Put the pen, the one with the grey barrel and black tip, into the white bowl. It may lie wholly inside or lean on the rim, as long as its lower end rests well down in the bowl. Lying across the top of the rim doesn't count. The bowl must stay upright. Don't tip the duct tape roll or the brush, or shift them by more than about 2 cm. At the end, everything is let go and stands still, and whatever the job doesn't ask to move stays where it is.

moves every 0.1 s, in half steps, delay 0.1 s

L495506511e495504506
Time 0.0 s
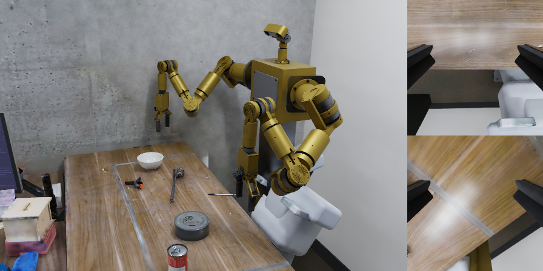C520 R443690784498600500543501590091e485644763 L540690568498600502466497594090e579644541

R499498496 L487524541501504497500e477512523
R499498496 L477546583502512492500e456524549
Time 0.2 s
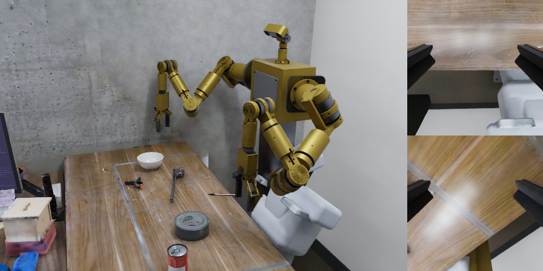C520 R443690784498600500543501590091e485644763 L538691571498600502467497594090e576646544

L471562624500518490500e438532576
L470572658499522491500e431538601
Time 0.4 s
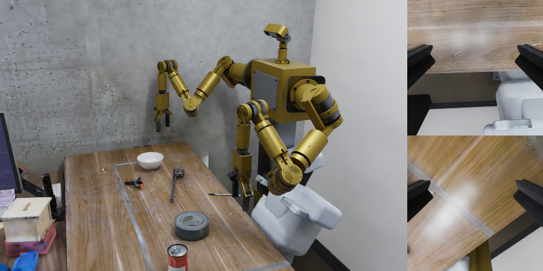C520 R443690784498600500543501590091e485644763 L534698583501600502472498596090e571648551

L478576684500528493500e431540619
L491572700499530496500e439538634
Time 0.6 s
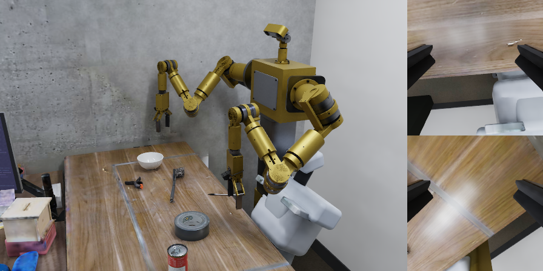C520 R443690784498600500543501590091e485644763 L531705601504600501481499598090e564652562

L504562701497530499500e450532640
L513550690499530503500e464526636
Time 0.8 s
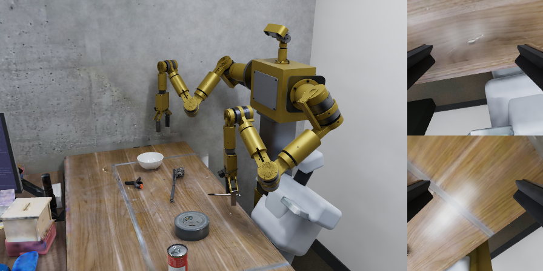C520 R443690784498600500543501590091e485644763 L530712621504600500491501600090e558655576

L520536668502526506500e479518618
L523522630502520506500e488510593
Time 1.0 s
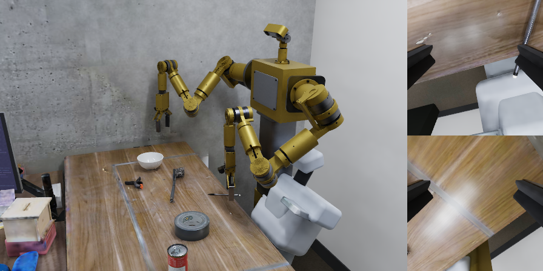C520 R443690784498600500543501590091e485644763 L532716639502600500500500600090e556657588

L518512580499514503500e495504559
L510504532e498502526
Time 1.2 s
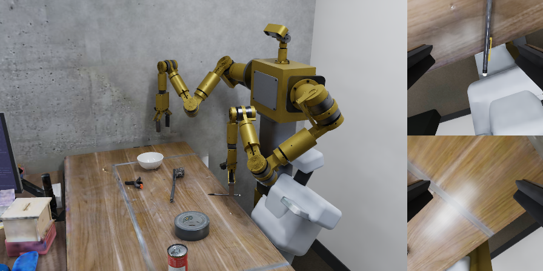C520 R443690784498600500543501590091e485644763 L533717648500600499506501600090e555658595

L503502508
hold
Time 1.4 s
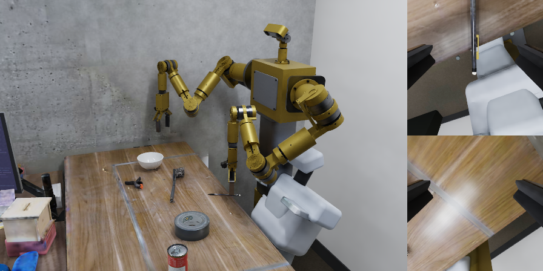C520 R443690784498600500543501590091e485644763 L534718649500600499507501600090e554658596

hold
hold
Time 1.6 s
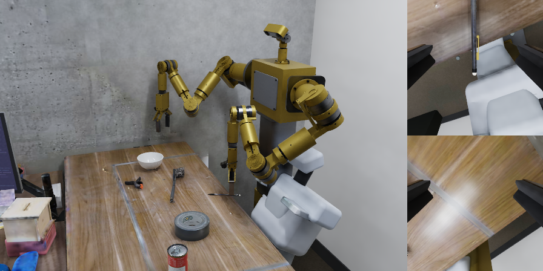C520 R443690784498600500543501590091e485644763 L534718649500600499507501600090e554658596

hold
L502500499501500502474
L502500499501500502474
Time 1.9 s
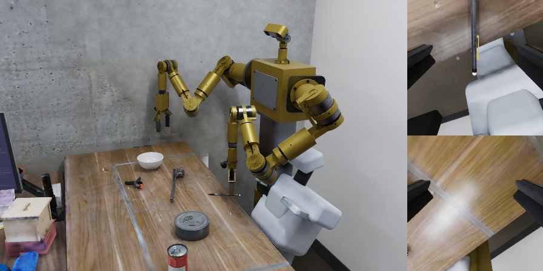C520 R443690784498600500543501590091e485644763 L534718649500600500507500600084e555658596

L502500499500500500460
L500500500500500500460
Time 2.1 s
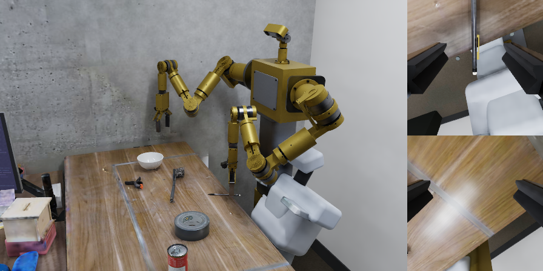C520 R443690784498600500543501590091e485644763 L534718649500600500507500600055e555658596

L500500500500500500468
L500500500500500500487
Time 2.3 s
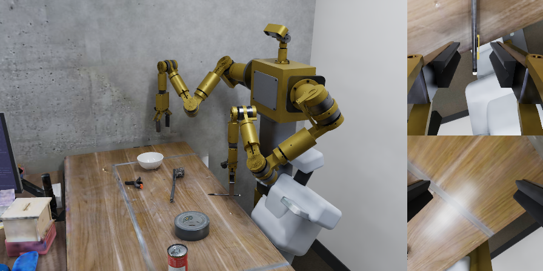C520 R443690784498600500543501590091e485644763 L534718649500600500507500600023e555658596

hold
hold
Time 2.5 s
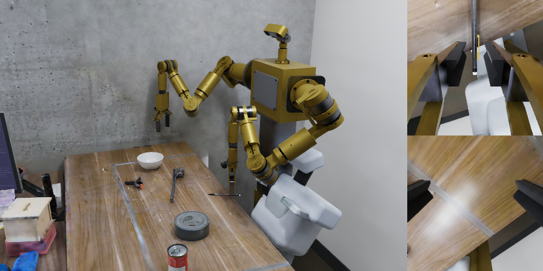C520 R443690784498600500543501590091e485644763 L534718649500600500507500600022e555658596

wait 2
L500502500
L500504500
L500504500
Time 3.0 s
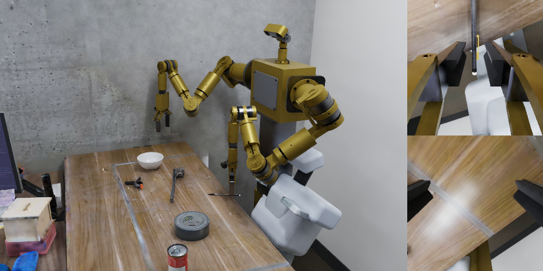C520 R443690784498600500543501590091e485644763 L534718649500600500507500600022e555658596

L502504499
L502506499
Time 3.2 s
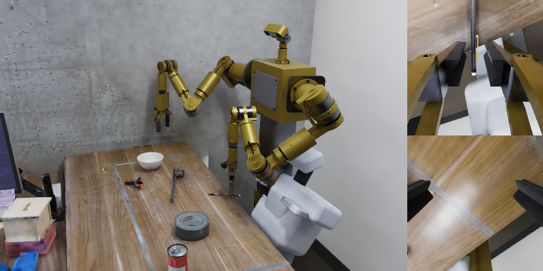C520 R443690784498600500543501590091e485644763 L534718649500600500507500600022e555658596

L500506500
hold
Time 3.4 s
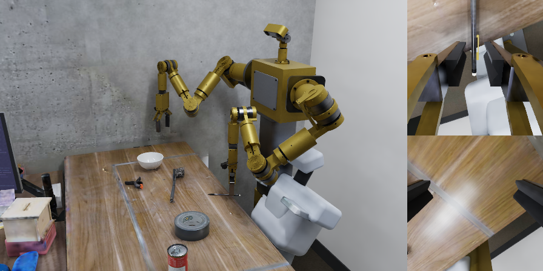C520 R443690784498600500543501590091e485644763 L534719649500600500507500600022e555659596

L499504498
L499504498
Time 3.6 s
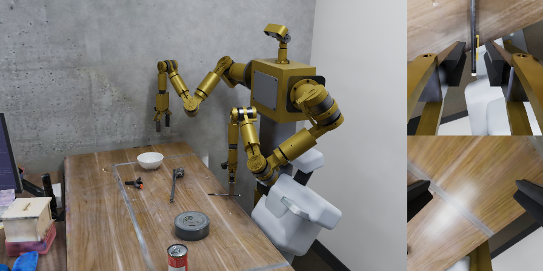C520 R443690784498600500543501590091e485644763 L534719649500600500507500600022e555659596

L500504500e509510506
L500504500e509512506
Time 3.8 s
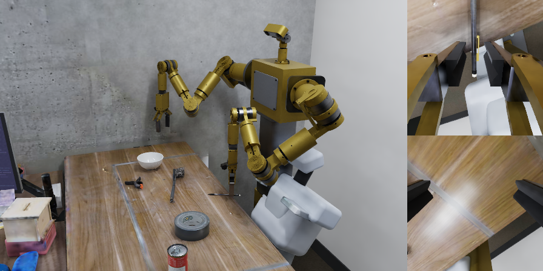C520 R443690784498600500543501590091e485644763 L533720648499600500506501600022e556659596

L504504502
L503504501
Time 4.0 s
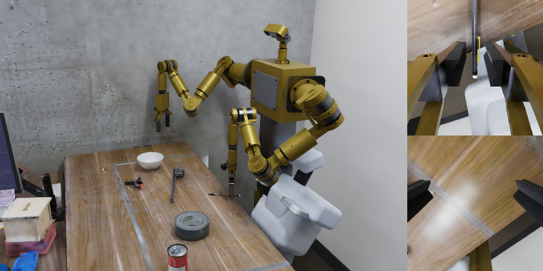C520 R443690784498600500543501590091e485644763 L534720649500600500506500600022e556660596

L500504500
L500504500
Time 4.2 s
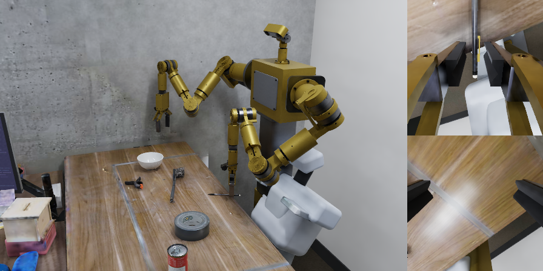C520 R443690784498600500543501590091e485644763 L534720649500600500506500600022e557660596

L500504500
L500506500
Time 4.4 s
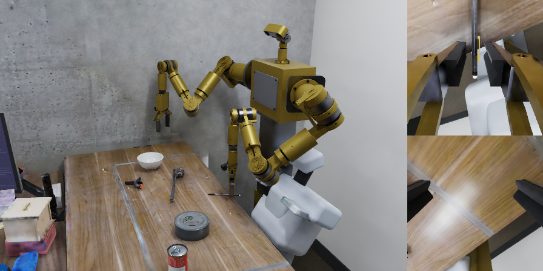C520 R443690784498600500543501590091e485644763 L534720649500600500507500600022e557660596

L500506500
L502504499
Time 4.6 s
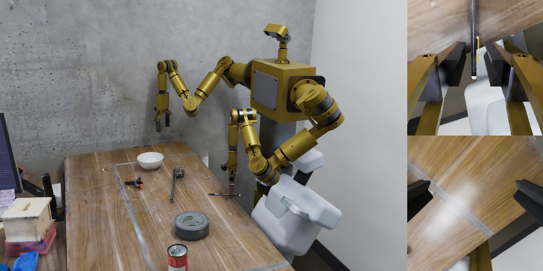C520 R443690784498600500543501590091e485644763 L534721649500600500507500600022e557661596

L502504499
L500504500
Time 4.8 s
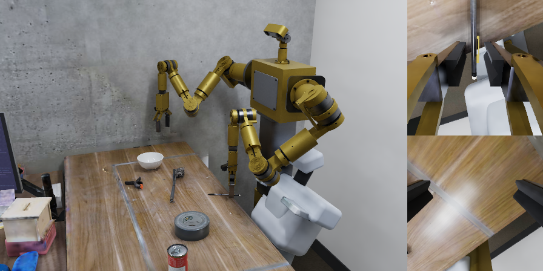C520 R443690784498600500543501590091e485644763 L534721649500600500506500600022e557661596

L500500500
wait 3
L500500500500500500477
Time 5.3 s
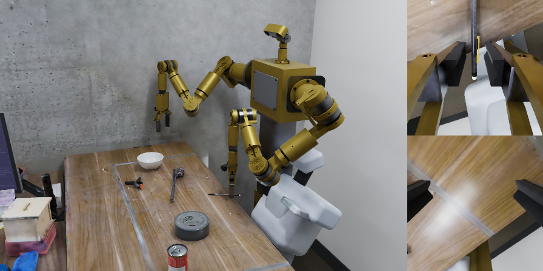C520 R443690784498600500543501590091e485644763 L534721649500600500506500600023e557661596

L500500500500500500477
L501498502500500500487
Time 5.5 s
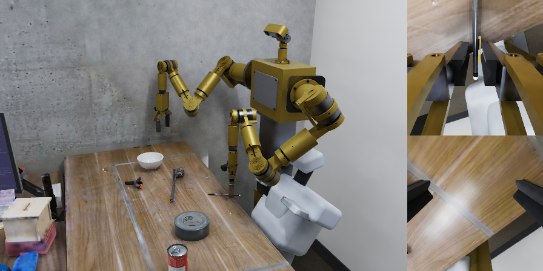C520 R443690784498600500543501590091e485644763 L534721649500600500507500600008e557661596

L500500500500500500493
L500498500500500500493
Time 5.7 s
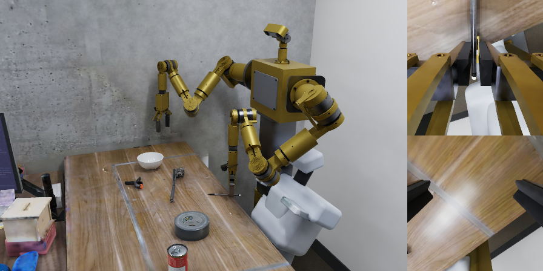C520 R443690784498600500543501590091e485644763 L534721649500600500507500600009e557660596

L500498500500500500493
L500480500
L500460500
L497430502
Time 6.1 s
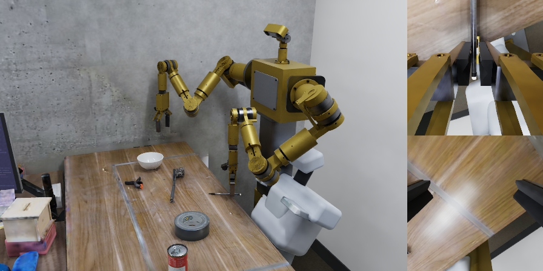C520 R443690784498600500543501590091e485644763 L534717648500600499506501600009e555659597

L497410502
L495406506
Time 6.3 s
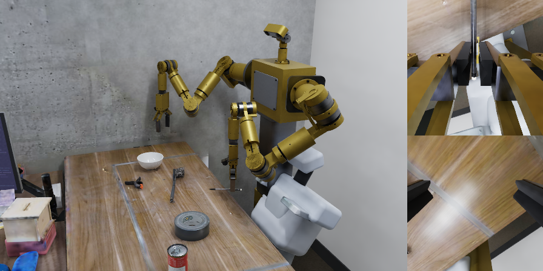C520 R443690784498600500543501590091e485644763 L535706648501600499506501600009e551654601

L495410506e449428503
L495448506e463446489
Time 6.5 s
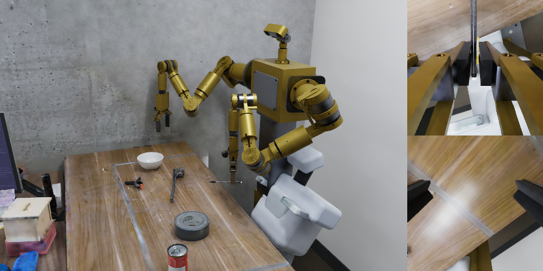C520 R443690784498600500543501590091e485644763 L535698649501600500506500600009e547648601

L488482496
hold
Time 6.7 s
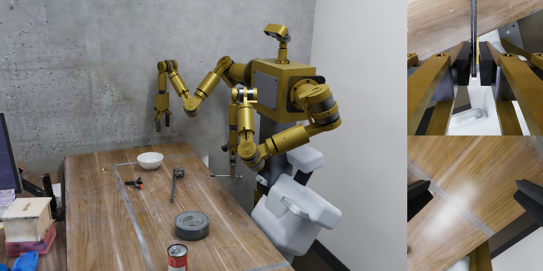C520 R443690784498600500543501590091e485644763 L534697649500600500506500600009e546646601

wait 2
L492498506501504502493e494492499
L471492525502512503493e483468497
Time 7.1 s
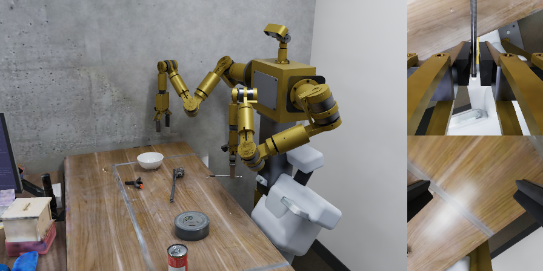C520 R443690784498600500543501590091e485644763 L533697651499600501510499600009e545645600

L443484544502522506493e468438500
L412474553502528511493e461414500
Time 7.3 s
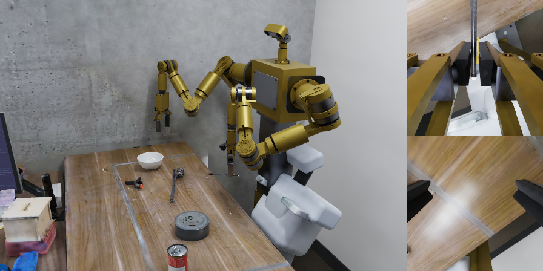C520 R443690784498600500543501590091e485644763 L526695656497600502520498598009e541638600

L386464553504528517493e462400497
L369456549504526519493e467394498
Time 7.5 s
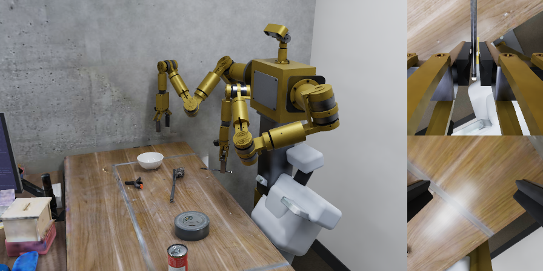C520 R443690784498600500543501590091e485644763 L518693661494600505529497596009e539631600

L367452535503522522493e476400500
L383452524503516522493e484418499
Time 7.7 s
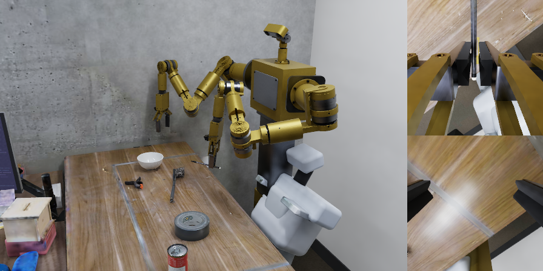C520 R443690784498600500543501590091e485644763 L504688666487599507538498593009e536621600

L423466511500508514493e492448498
L467484501499502506493e497476502
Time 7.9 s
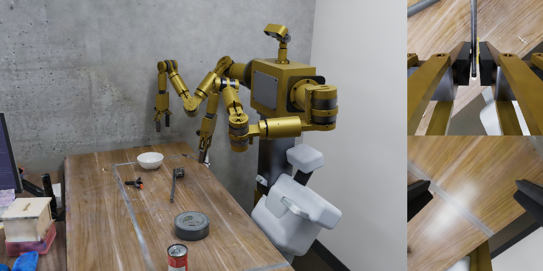C520 R443690784498600500543501590091e485644763 L496684667481598508541500591009e535615600

L492496498
hold
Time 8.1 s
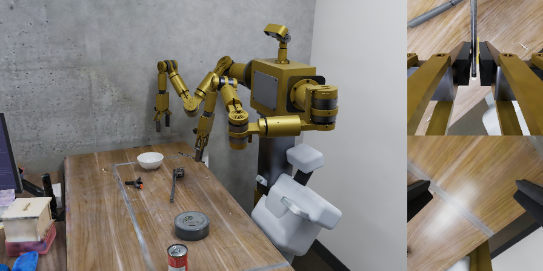C520 R443690784498600500543501590091e485644763 L495684667481598508541501591009e535614600

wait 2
R497500495e500500500
R487498485499498503500e503500498
